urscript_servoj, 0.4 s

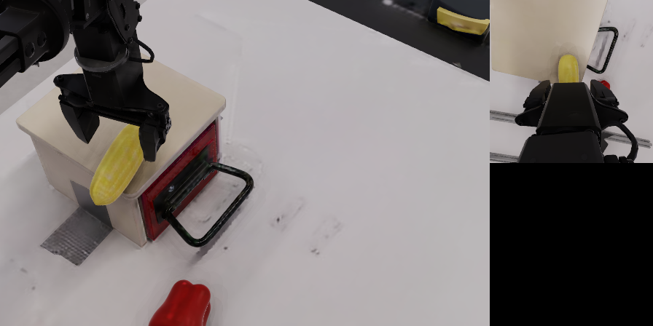R joints 25 5 12 -1 72 6, 280 126 162, 1 -2 -100, 28 -96 2, 52. Camera 55 -185 615, 47 36 -80, 61 -79 0
servoj([0.4289, 0.0798, 0.2095, -0.0201, 1.2566, 0.0994])
rq_move(0)

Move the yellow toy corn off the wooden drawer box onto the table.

servoj([0.4397, 0.0800, 0.2134, -0.0108, 1.2552, 0.1025])
